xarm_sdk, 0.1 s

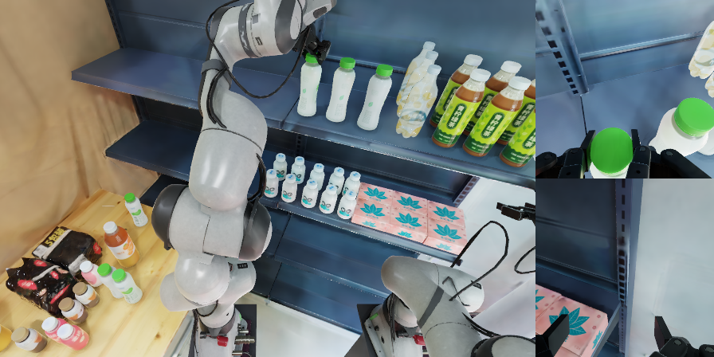R 240 -657 413, 85 0 -53, 0 -100 0, 88. L 471 17 789, 54 -44 -72, -62 -79 2, 40. Camera -352 166 1118, 71 -2 -71, -1 -100 2
right.set_servo_cartesian([239.6, -656.6, 413.1, -179.8, -58.3, -0.2])
right.set_gripper_position(850)
left.set_servo_cartesian([470.8, 16.5, 788.7, 178.2, -44.3, -37.0])
left.set_gripper_position(388)

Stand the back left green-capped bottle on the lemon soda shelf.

left.set_servo_cartesian([479.5, 27.7, 785.9, 180.1, -45.3, -37.3])
left.set_gripper_position(9)
